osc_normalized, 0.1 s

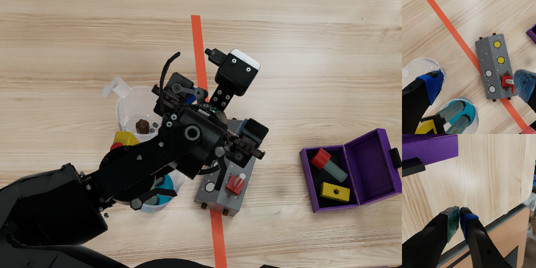R 300 -365 124, 62 13 -78, 79 -16 60, 0. L 301 33 222, 53 -37 -76, -58 -82 0, 75. Camera 1 202 865, 37 -20 -91, -8 -98 18

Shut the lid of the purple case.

[-0.037, 0.021, -0.028, 0.007, 0.005, 0.021, 1.00, 0.000, 0.000, 0.000, 0.000, 0.000, 0.000, -0.64]
